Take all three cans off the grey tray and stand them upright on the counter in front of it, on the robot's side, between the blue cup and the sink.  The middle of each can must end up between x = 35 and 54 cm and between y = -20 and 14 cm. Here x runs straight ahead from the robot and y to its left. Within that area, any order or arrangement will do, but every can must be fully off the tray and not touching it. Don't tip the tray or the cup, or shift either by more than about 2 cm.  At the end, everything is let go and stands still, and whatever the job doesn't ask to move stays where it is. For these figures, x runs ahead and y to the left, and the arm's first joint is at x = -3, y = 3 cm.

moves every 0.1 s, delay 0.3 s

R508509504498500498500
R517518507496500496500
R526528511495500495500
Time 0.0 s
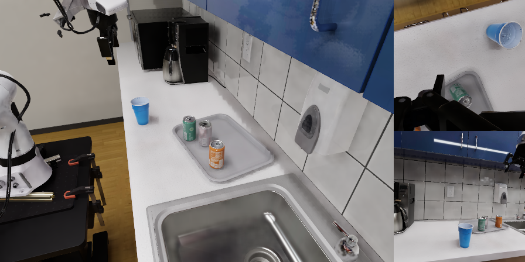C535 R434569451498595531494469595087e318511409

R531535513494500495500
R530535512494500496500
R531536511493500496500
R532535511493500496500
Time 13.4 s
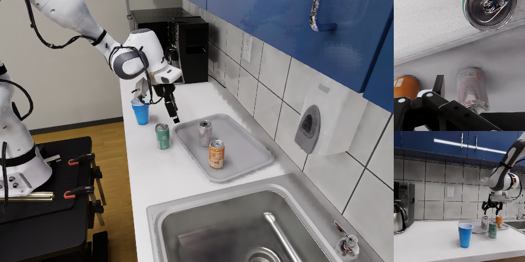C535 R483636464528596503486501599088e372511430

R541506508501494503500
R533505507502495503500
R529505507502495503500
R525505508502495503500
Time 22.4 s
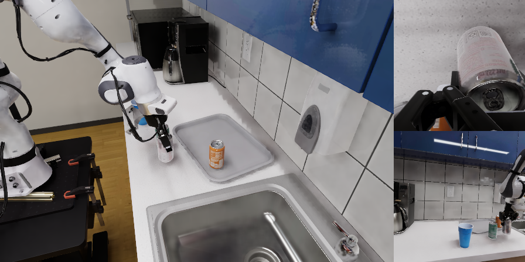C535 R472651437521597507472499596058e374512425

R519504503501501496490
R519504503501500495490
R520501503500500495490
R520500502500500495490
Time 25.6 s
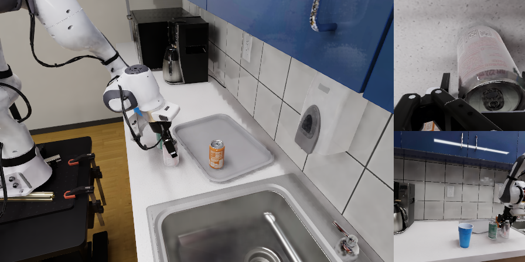C535 R478656438526596507473500596085e381514426

R504441497
R518449495
R530463494
R538479494
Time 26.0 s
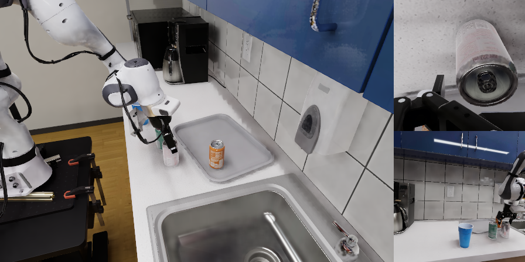C535 R478647438525596507472500596088e376512425

R545496493
R551506493
R556513493
R559516492
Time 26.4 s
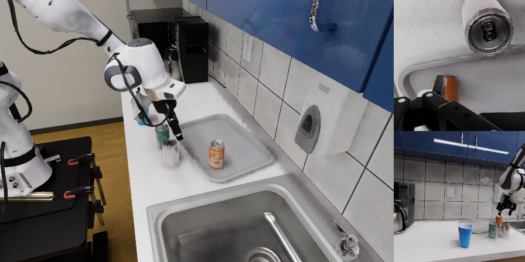C535 R485636437527596508473500596088e371510424

R559517492
R556516491500498502500
R544514493500497502500
R538513493500497502500
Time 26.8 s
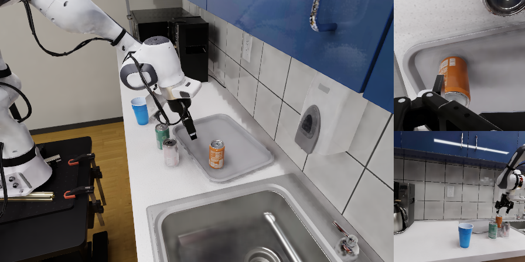C535 R497635436526596507474500597088e380514424

R533512495500498502500
R530510497
R527510497
R524510497
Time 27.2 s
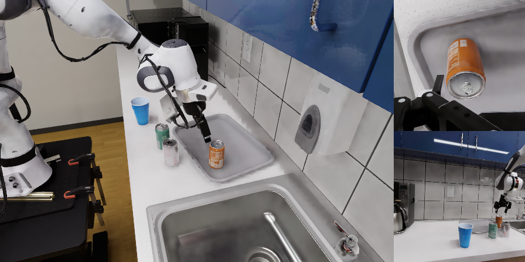C535 R509637434526596507474500597088e389519425

R519510496
R517510496
R516510496
R516510496
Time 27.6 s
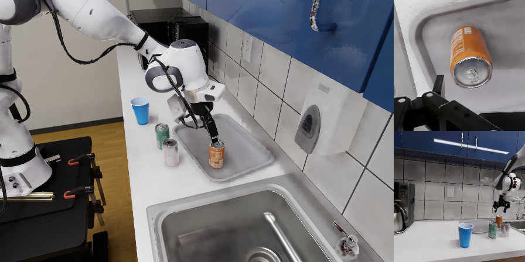C535 R514637434526596507474500597088e393522425

R517510497500497501500
R515510497500497501500
R512510497500497501500
R509510497
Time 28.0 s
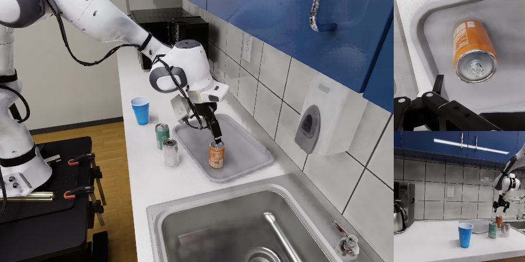C535 R517637434526596507474500597088e395523425

R507510498
R507509498
R506509498
R506508498
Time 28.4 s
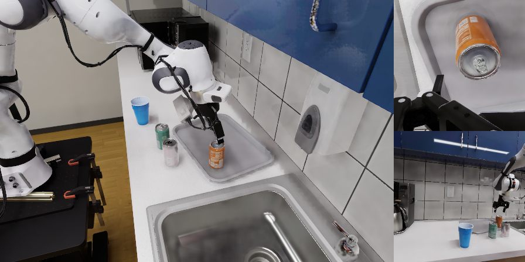C535 R519638434526596507474500596088e396524425

R505506499
R503503501
R501500502
R500499502
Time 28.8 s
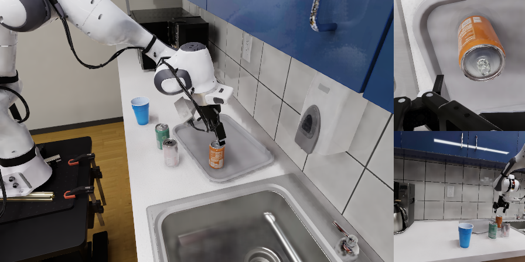C535 R520639433525597507472500596088e397525425

R499498502
R498498501
R498499501
R498499501
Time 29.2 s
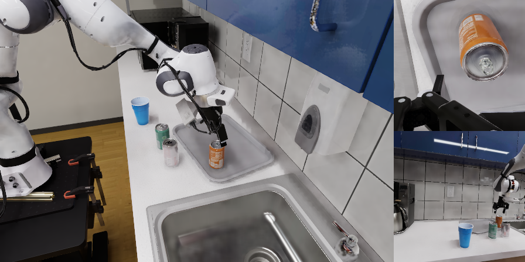C535 R521640433525597508472500596088e399526425

R498499501
R498499501
R498499501
R498499501
R498507501
R497514502
R497523502
R499529501
R502528500
R504526500
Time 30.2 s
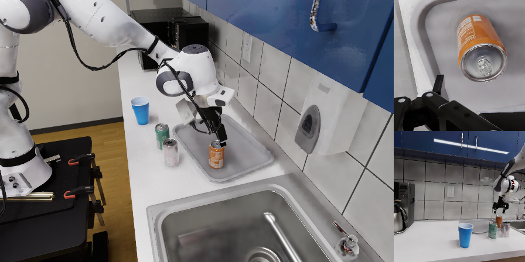C535 R520641433524597508472499596088e399527425

R504522500
R505518501
R505515501
R504513501
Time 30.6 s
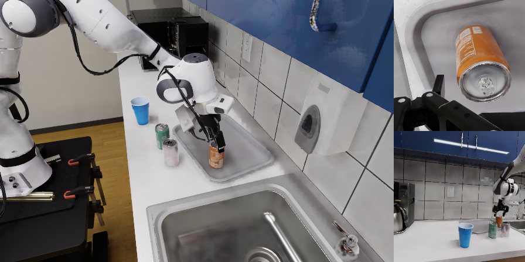C535 R519648433522597508472499596088e401529425

R504513501
R504513501
R504511501
R504508502
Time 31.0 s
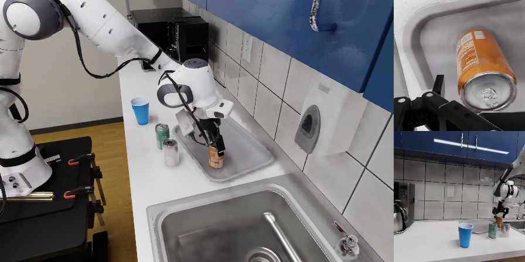C535 R519651433522597507472499596088e403530425

R504506502
R505505502
R505505502
R504505502
